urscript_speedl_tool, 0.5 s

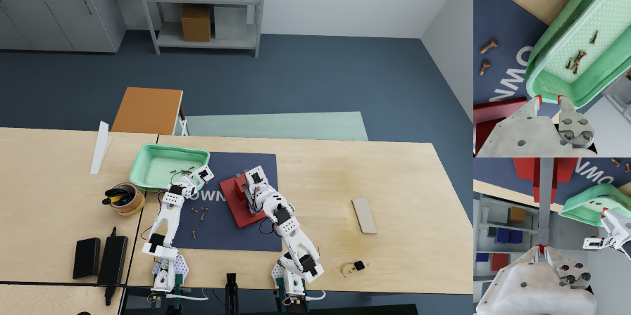R 54 672 305, -42 53 74, -86 2 -50, 0. L -139 771 365, 11 84 53, -56 -39 73, 20. Camera 871, 2 85 52, 100 -2 0

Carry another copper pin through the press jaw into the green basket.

speedl(in_tool([0.000, 0.000, 0.000, 0.00, 0.00, 0.00]), a=5) # right
rq_move(255) # right
speedl(in_tool([0.033, -0.094, -0.023, 0.18, 0.04, -0.31]), a=5) # left
rq_move(210) # left
